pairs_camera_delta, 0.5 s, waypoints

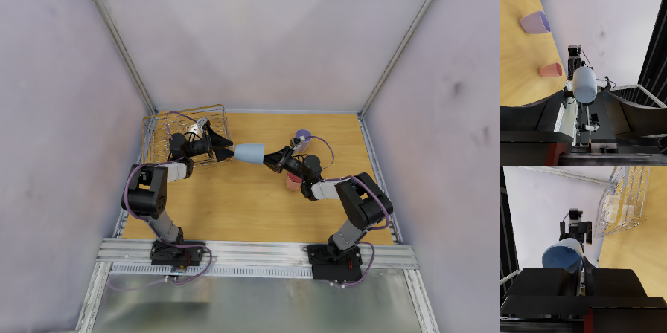R 47 -35 883, -83 -51 22, 1 38 93, 4. L -74 -71 864, 96 -26 7, -3 -37 -93, 86. Camera 945, 0 -52 -86

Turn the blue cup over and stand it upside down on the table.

R: position x=+0 y=-1 z=-1 rotation rx=+0.2 ry=-0.1 rz=+0.0 grip=-4 | L: position x=+31 y=+7 z=-4 rotation rx=+0.2 ry=-0.2 rz=+0.0 grip=+1
